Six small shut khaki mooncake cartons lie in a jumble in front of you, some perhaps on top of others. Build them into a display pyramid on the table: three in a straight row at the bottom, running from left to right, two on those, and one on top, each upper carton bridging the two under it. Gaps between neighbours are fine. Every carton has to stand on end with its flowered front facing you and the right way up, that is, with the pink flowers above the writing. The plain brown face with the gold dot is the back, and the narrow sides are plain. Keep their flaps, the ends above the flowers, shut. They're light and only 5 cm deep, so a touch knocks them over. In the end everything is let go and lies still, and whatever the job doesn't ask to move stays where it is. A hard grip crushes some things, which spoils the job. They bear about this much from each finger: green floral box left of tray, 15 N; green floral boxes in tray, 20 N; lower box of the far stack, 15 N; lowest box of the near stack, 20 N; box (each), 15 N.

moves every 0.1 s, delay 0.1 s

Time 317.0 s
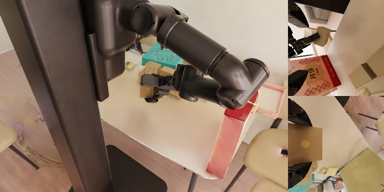C540 R502670471451564559504434575086e563586366 L509645508524560424597489522103e416576551

R507470518502490495500 L494499486494509495500
R505469521503491497500 L495499486494508495500
R504478517502494498500 L496500490496505496500
R500482515501495499500 L498501492497504497500
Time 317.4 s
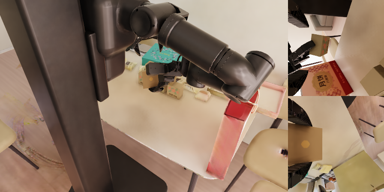C540 R504660477447566554491433574086e565585370 L507644502519553417598483512103e417580550

R497484514501495499500 L498501491497505497500
R498485515501496499500 L498501491497505497500
R499488512 L499501493497504498500
R499490510501498500500 L500500495498502498500
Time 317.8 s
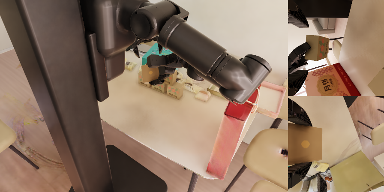C540 R503655482445566551487433573086e565589372 L505645499515549414598480506103e419583549

R499492508 L500500496499502498500
R499493507500498500500 L500500497499502498500
R499494506 L500500497499502499500
R499494507501498500500 L499500496498502499500
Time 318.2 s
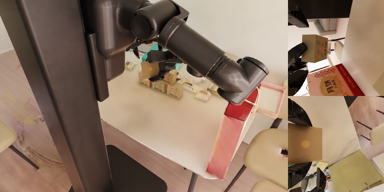C540 R503652484444567549485433573086e565591374 L505645498514547413598478503103e420584548

R499494506 L500500496
R500496504 L500501498
R500498502
hold
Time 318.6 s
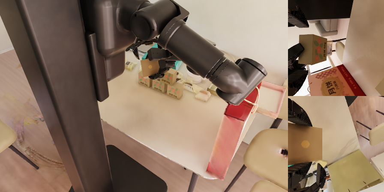C540 R502651485443566548484433572086e565593376 L505645497513546412597478503103e421585548

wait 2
L503501493500501498500
L505503486
L503505483
L501507484
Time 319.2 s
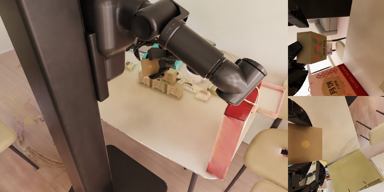C540 R502650485443566548484433572086e565593376 L507645493514546412597475502103e422586548

L500507487
L500506489
L500505491
L499505492500500500495
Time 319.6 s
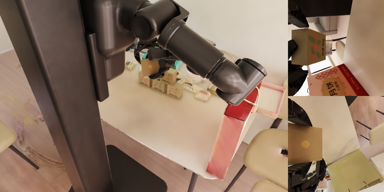C540 R502650486443566549484433572086e565593376 L508648489514545412597475502103e423587547

L499505493500500500495
L499505493500500500495
L499504493500501501495
L499503495500501501495
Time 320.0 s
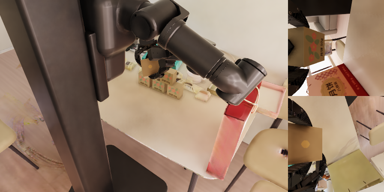C540 R502650486443566549484433572086e565593376 L508649486514545412597475502097e423588547

L499502497500500500495
L499502499500500500495
L499501499500500501495
L499501500500500501495
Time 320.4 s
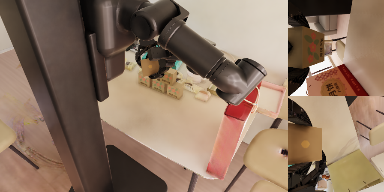C540 R502650486443566549484433572086e565593376 L508649485514545412597475502092e424588547

L499501500500500500495
L500500500500500500495
L500500500500500500495
L500500500500500500495
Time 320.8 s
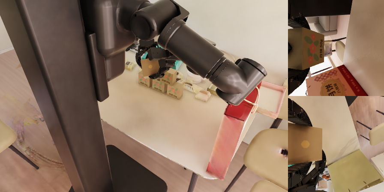C540 R503651486443566549484433572086e565593376 L507650485513546412597475501087e424588547

L501499500500500500495
L501499500500500500495
L500499500500500500495
R500500500499499500514 L500500500500500500508
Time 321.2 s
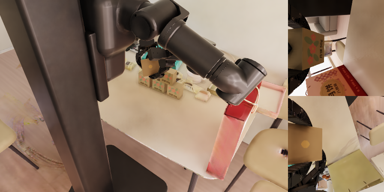C540 R503651486443566549484433572086e565592376 L507650485513546412597475501086e424588547

R500500500499499500513
R509491493500500500510
R518482485
R521481484499501499500
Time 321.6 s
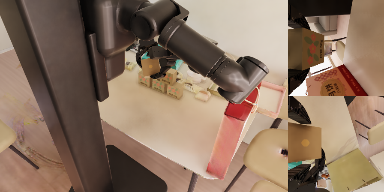C540 R505646483442565549484433572099e567587374 L507650485513545412597475502086e423588547

R519484486
R512492491497503500500 L501501503500492503500
R509499496495506501500 L503501506500485507500
R505500499495507502500 L501500508500483509500
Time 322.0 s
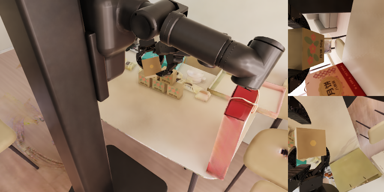C540 R510641480444566549489435575099e570575371 L509650487521546414597480513086e420586548

R506501500496506502500 L501499506500484508500
R505502500496506502500 L501500508500484508500
R506503501495506502500 L502500509500483508500
R504502502495506502500 L503499510500483508500
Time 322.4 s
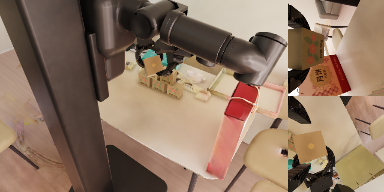C540 R512642481446567551498439579099e570573371 L510651491536550421592492537086e411582549

R505503503496507502500 L502498510500483508500
R503503503496506503500 L503498511500483508500
R504504503496506503500 L503499511500484508500
R504504504496506502500 L504499512500484507500
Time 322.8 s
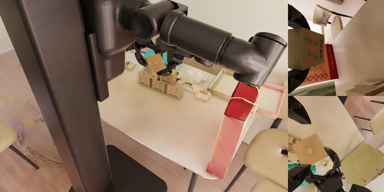C540 R514643482449568552508443582099e570573371 L512651496549555432580503560086e404578549

R504504504496506502500 L504498513501483507500
R503503505496506503500 L504497514501483508500
R503504505496507503500 L505496514500484508500
R503504505496507502500 L506497515500483507500
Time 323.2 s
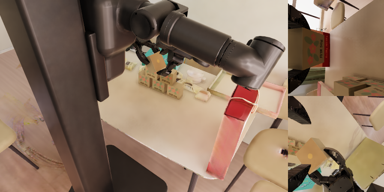C540 R516644484451569553517448584099e570576371 L513651501556561444564510576086e402576550

R502504505496506502500 L506498515501483507500e497500499
R502504505496506503500 L505498515500484507500
R502504506496506503500 L506498514500484507500
R502504505495506503500 L506500515500483508500
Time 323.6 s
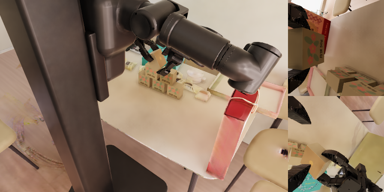C540 R517646487455571554528454584099e569580372 L516651509562569462538517591086e402575550

R501504505496506503500 L507498514500483507500
R502504505496506503500 L507499516501483507500
R501504504496506503500 L506500517501483508500
R501503505496506503500 L507500517500484507500
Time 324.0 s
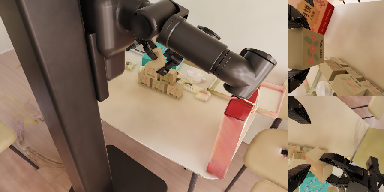C540 R518648489457572554538460583099e567585373 L517652514560577478511520597086e405575550

R501502504496506503500 L507501517500483507500
R501502504496506503500 L506503517500483508500
R501502503496506503500 L506503514500483508500
R501501503496506503500 L506503515501483507500
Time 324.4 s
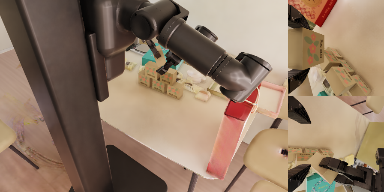C540 R519649490459574554546465582099e566589375 L519653520555583491487520597086e410575551

R501501503496506503500 L506503514500483507500
R500500502498503501500 L505505514500483507500
L506506514500483507500
L505508512500483508500e517513496
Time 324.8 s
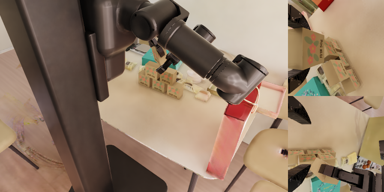C540 R520650491461575554552469580099e566592376 L521655527545589506458516589086e417578550

L505508512500482508500e517514495
L505509510499482507500
L504509510499483507500
L503510508500484507500
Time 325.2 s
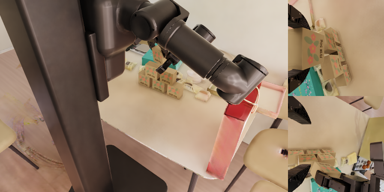C540 R519650491461575554552470580099e566592376 L522659532531594515435509576086e424582549

L503508507500486506500
L502508504499489505500
L501504504500494502500
L501504503500495502500
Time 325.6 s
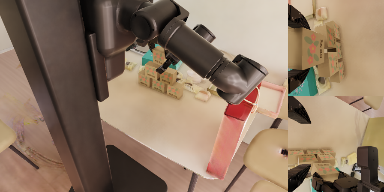C540 R519650491461575554552470580099e566592376 L523662534522596519424505565086e430585547

L501505504500493503500
L502506503500491504500
L501507503500491504500
L501504502500495502500
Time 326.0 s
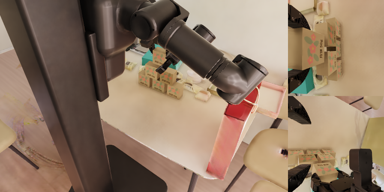C540 R519650491461575554552470580099e566592376 L523664535515596522417500556086e433586546

L500502501
hold
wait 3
L500504501
L500508502
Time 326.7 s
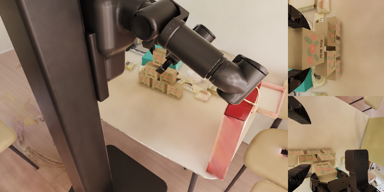C540 R519650491461575554552470580099e566592376 L523665535514597522416500555086e434587545

L500509501
L499509500500499500500
L499508500
L499509500
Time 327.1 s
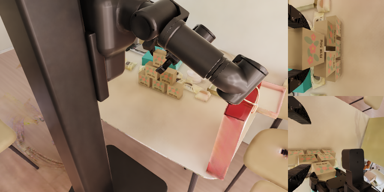C540 R519650491461575554552470580099e566592376 L523668536514597522416500554086e434588545

L499509500
L499506499
L499503499500500501515
L500501500500500500515
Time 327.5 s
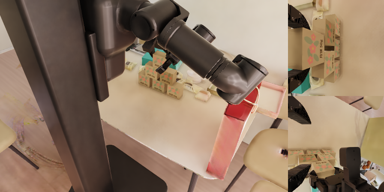C540 R519650491461575554552470580099e566592376 L523670536514597522416500554088e434589544

L500501500500500500512
L499501500500500500505
hold
hold
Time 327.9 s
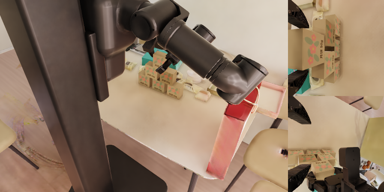C540 R519650491461575554552470580099e566592376 L523670536514597522415500553101e434589545

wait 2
L498486496
L496471493
L498464494499499499500
L498465497499496498500
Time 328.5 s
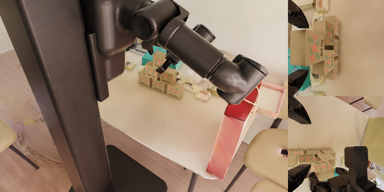C540 R519650491461575554552470580099e566592376 L521662534513597521415500553101e432587546

L496473505496491497500
L495479511494487495500
L493485520493484495500
L491490520493485496500
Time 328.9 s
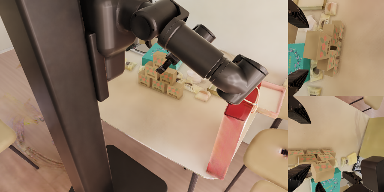C540 R519650491461575554552470580099e566592376 L519654537515598517408508537101e426585547

L492493524493485496500
L493495522493486496500
L495497516496490497500
L497498513497492498500
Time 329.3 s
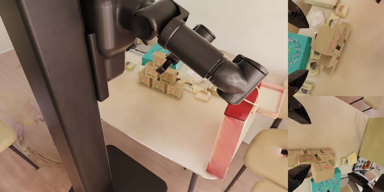C540 R519650491461575554552470580099e566592376 L515652546517598511403515518101e419585548

L497499511496492498500
L497498513496492498500
L497499510497494498500
L499499506499496499500
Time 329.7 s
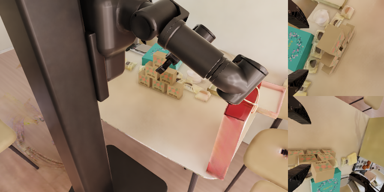C540 R519650491461575554552470580099e566592376 L514652550519598508402518508101e416585548

L499499505498495499500
L499498506497494498500
L498498508497493498500
L498498508497492498500
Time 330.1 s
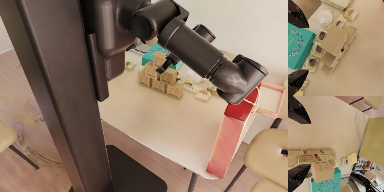C540 R519650491461575554552470580099e566592376 L513651552520598506402520500101e414586548

L499498505497495498500
L500498502
hold
hold
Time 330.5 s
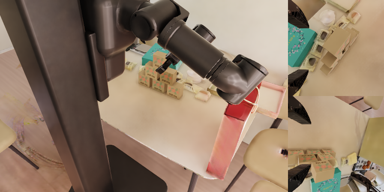C540 R519650491461575554552470580099e566592376 L513651553521598505402521495101e413586548

hold
hold
hold
hold
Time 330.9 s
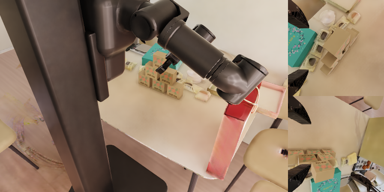C540 R519650491461575554552470580099e566592376 L513651553521598505402521495101e413586548

hold
hold
hold
hold
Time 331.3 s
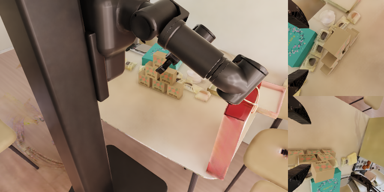C540 R519650491461575554552470580099e566592376 L513651553521598505402521495101e413586548

hold
hold
hold
hold
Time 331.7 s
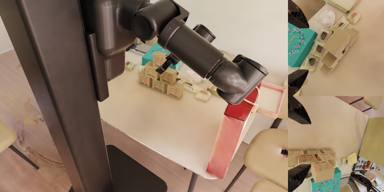C540 R519650491461575554552470580099e566592376 L513651553521598505402521495101e413586548

done
